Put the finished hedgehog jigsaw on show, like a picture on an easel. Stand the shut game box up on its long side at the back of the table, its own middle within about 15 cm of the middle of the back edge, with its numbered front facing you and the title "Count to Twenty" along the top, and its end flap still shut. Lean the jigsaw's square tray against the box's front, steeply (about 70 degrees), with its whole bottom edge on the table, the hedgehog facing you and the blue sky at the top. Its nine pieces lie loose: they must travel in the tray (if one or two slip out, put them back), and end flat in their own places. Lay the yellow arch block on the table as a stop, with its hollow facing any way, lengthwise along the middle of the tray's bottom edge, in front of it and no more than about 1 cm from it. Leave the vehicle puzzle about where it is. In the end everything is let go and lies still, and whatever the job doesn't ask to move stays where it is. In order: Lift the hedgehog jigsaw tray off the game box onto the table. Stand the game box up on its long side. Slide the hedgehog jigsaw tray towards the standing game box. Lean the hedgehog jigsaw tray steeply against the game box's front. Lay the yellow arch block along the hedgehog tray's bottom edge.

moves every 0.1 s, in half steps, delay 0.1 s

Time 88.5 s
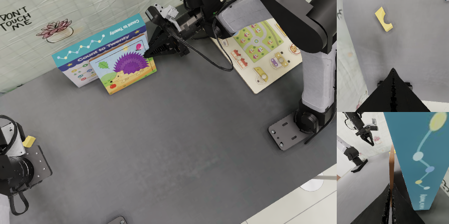C579 R480681320418520447455535582005 L423668250490599504587507548000

R507518492492500493496
R507518492492500493496
R506518494492502493496
R506516494493502492496
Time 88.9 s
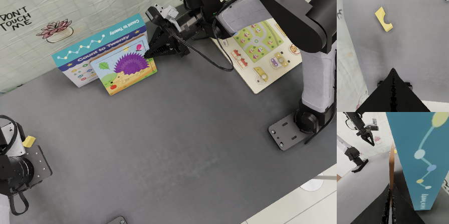C579 R480681320418519446455536582005 L423668250490599504587507548000

R506516494493502492496
R506516494493502492496
R506516494493502492496
R503512495494500494514
R503506495495500497512
R503504495495498497509
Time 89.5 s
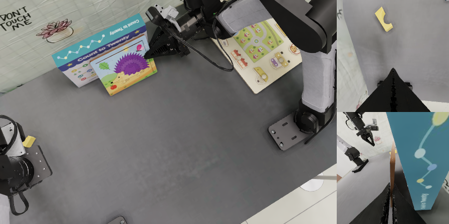C579 R480681320418519446455536582011 L423668250490599504587507548000

R505502496
R511502502
R518500505
R529498517
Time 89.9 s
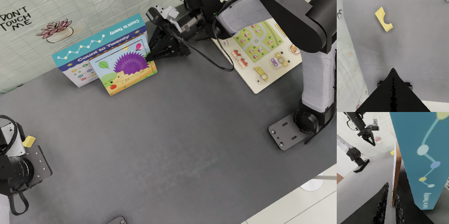C579 R481682320419519445455539580016 L423668250490599504587507548000

R539494525
R549484531
R554472535504498505500
R550462522505500503500 L493508508505510499500
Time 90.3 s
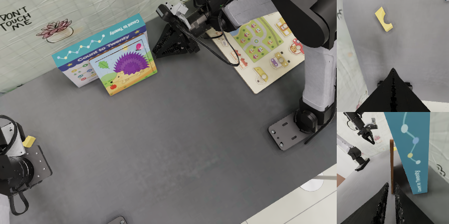C579 R488684325418520446457542580016 L423668250490599504587507548000

R545456503505504499500 L484516516513518498500
R545452486504508493500 L472524525522530499500
R548454484504510489500 L467532534526542499500
R552464493504516481500 L462530545532550500540
